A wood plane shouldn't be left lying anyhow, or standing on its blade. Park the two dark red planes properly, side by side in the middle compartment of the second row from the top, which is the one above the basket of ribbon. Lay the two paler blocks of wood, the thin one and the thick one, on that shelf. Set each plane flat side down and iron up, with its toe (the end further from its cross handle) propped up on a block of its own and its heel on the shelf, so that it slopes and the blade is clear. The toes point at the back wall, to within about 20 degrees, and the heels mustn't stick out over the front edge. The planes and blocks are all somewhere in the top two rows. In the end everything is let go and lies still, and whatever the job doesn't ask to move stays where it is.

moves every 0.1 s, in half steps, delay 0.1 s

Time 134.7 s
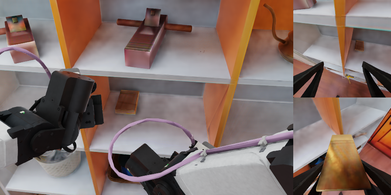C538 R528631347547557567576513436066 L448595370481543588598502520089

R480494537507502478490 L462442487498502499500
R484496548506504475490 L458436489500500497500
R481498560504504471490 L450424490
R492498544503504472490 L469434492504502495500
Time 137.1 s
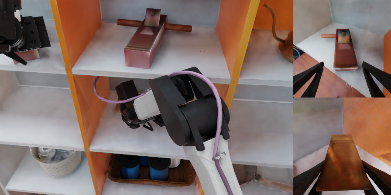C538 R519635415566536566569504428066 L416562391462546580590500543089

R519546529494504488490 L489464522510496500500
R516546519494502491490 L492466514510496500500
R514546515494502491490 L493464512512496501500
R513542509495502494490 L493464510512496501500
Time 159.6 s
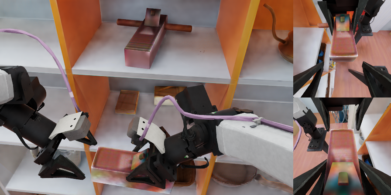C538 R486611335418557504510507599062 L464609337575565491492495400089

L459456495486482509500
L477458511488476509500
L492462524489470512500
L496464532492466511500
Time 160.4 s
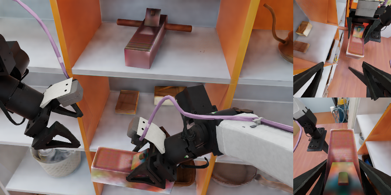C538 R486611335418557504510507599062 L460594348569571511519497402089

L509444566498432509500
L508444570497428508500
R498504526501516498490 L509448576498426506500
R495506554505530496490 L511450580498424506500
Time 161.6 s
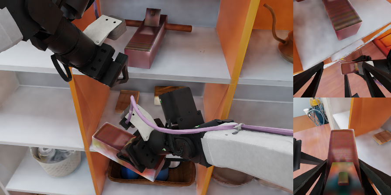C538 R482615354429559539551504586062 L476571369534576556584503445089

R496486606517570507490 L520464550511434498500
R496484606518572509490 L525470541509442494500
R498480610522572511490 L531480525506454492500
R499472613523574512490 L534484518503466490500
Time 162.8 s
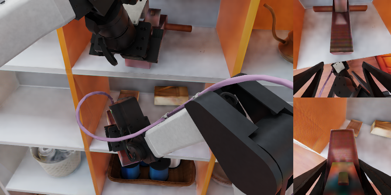C538 R478629381474560575595502532062 L488564376518573566597499476089

R507466558524540505490 L498500509
R510462547522534504490 L501498506
R511466543522530504490 L500496503
R511468543520528503490 L502496501
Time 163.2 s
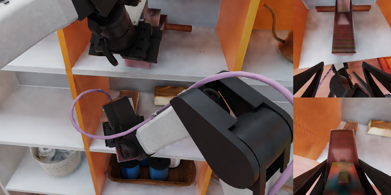C538 R478630385481559578597502523062 L487565377515573567598500478089

R509474542519528501490 L502496501
R506476542519528501490 L502496501
R507472538519526501490 L502496501
R511468533520524500490
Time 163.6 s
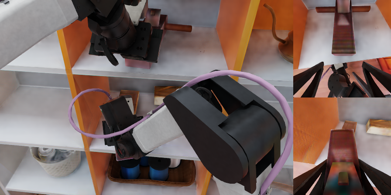C538 R477632387484559579598502518062 L488564377515572567598500478089

R513464529520522500490
R513464527520520500490
R513464527520520500490
R510464527520520500490
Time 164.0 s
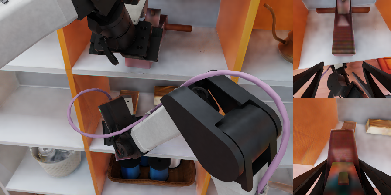C538 R477632387485558580599502517062 L488564377515572568598500478089

R511466526517518500490
R512470521514516501490
R517480515511512498490
R516490509507510498490
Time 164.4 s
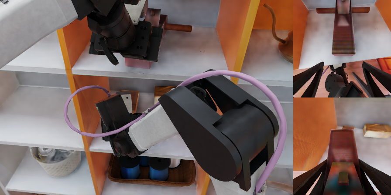C538 R477628390488553584599503512062 L488564377515572568598500478089

R512496504502506497490
R507502500
R504504498
R501504498
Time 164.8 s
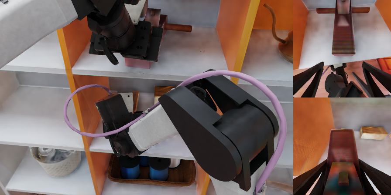C538 R479627391492551586600501509062 L488564377515572568598500478089

R501504498
R501504498
R501504498
R501504498
R501504498
R501504498
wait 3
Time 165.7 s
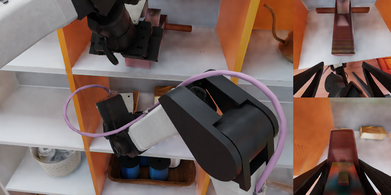C538 R479627391492551585600501509062 L488564377516572568598499478089

hold
hold
R500502517503510500490 L508504523501502498500
R501506536505522496490 L514508545
R498512563505530496490 L519514561
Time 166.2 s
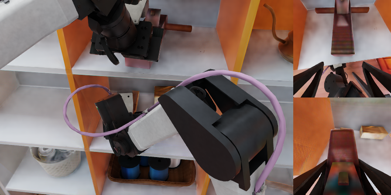C538 R478628392493552585600501508062 L489564378516572567597499477089

R500518577506536495490 L516516566
R502532568500528497490 L517516562
R504546555493518500490 L515510561
R513554537488512499490 L515508561
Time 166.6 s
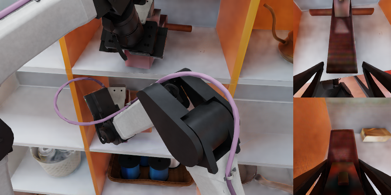C538 R474631403502550587600501497062 L491568388516573567597499477089

R519556529487508498490 L515512561
R516546519490506497490 L513514557501502498500
R509536512491502498490 L511514556
R505518506 L508510546500500500500
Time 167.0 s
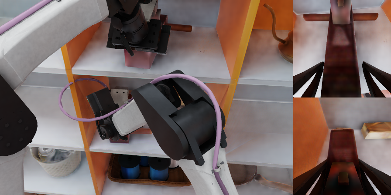C538 R475637408505554584600500494062 L494570396516573567597499477089

R503508502498502499490 L507506535
R507506500 L503504520
R507506500 L498504506
R507506500 L493504502497498500460
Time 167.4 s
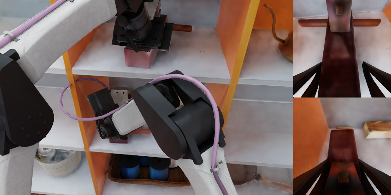C538 R475638408505555584600501494062 L496571402517572567597499477089

R507506500 L493504502497498500460
R507508500 L494504501497498500460
R507506500 L496504499498500499460
R507506500 L496504499498500499460
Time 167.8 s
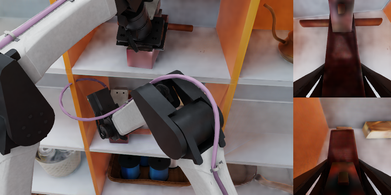C538 R475638408505555583600501494062 L495571402517572567597499477064

R507506500 L496504499498500499460
R507506500 L496504499
R507506500 L496504499
R508506499500502497528 L496504499
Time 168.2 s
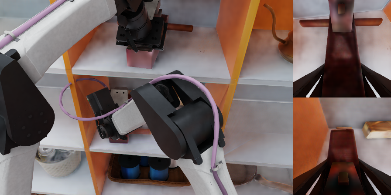C538 R475638408505555584600501493062 L495571402517572567597499477064

R507506498498502499528 L496504499
R506506499498502499525 L496504499
R503516492494498498500 L496504499
R504522488492496497500 L498504499
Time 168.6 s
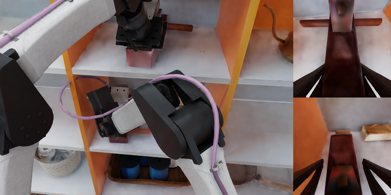C538 R475636410507552585600502491088 L495571403517572567597498477064

R502524487492496497500 L498504499
R502522487492496497500 L496486495504498501490
R502522487492496497500 L495472494511498498490
R503520490492496497500 L496462492514498498490
R500516493494498498500 L496458492517496497490
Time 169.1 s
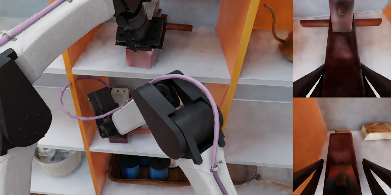C538 R476637409507553585600501491088 L495571402517571568597498477064

R501510496 L499450494517498497490
R500506497 L500444493520498497490
R501504498 L501438496521498495490
L501434496524498495490
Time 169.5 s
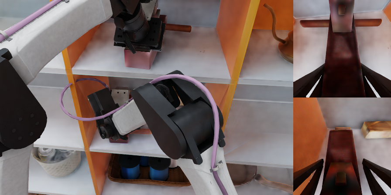C538 R476639409506555584600501492088 L494571402517571568597499477064

L501428496525498493490
L502422494526498495490
L504422495526498495490
L504422498526498495490
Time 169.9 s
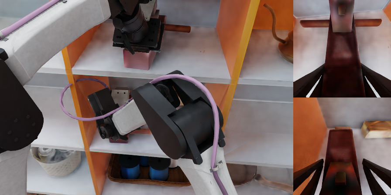C538 R476639408506555583600500492088 L494571401517571568597499477064

L504422498526498495490
L504422498525498493490
L504422498525498493490
L504422498525498493490
L503422500526498492490
L502424504524498491490
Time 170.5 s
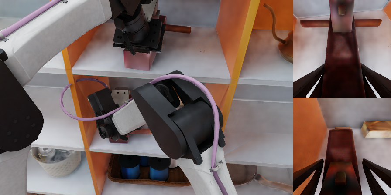C538 R476639408506555583600500492088 L494571400516571569597500477064

L498426509524498491490
L498434513523498489490
L501448516520498490490
L507464518514498491490
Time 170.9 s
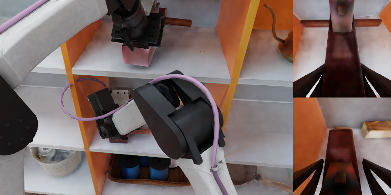C538 R476639408506555583600501492088 L493565399516567573597501478064

L508482516509500494490
L508496513
L507510508
L506514505
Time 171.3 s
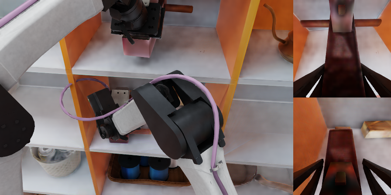C538 R476639408506555583600501492088 L494560400518561577598499478064

L505516504
L505516504
L505516504
R501476481506502499500 L505516504
R504452464510504500500 L505516504
R504446461510504500500 L506516502
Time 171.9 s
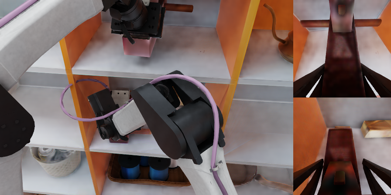C538 R477640407508555583600499491088 L494560400518561577598499478064

R494414454516502505500 L506514502
R484400444519498504500 L503512502
R484398434520496503500 L502508501
R483402428518488503500 L501504498
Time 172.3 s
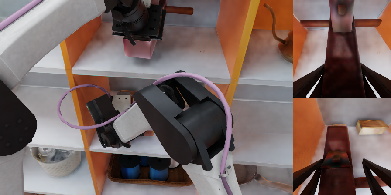C538 R479636399509554584600496491088 L494561401518562576598499478064

R485410427512480504500
R490420423508472503500
R498428422502462501500
R505438419497454498500
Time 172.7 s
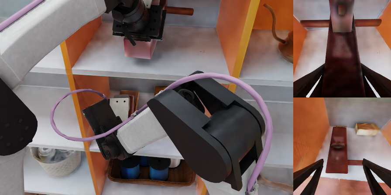C538 R479629386503553585600495499088 L494561401518562576598499478064

R500448443497460498500
R499452447494456498500
R505458446488450496500
R517462436485442494500
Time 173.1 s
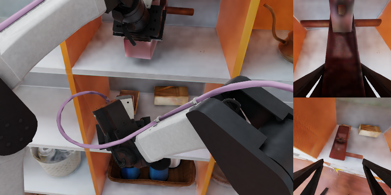C538 R481623377488556582598495517088 L495562401518562576597499478064

R523456435485438494500
R517454436485436497500
R515458432485432497500 L498496499
R514456431487430498500 L498496499
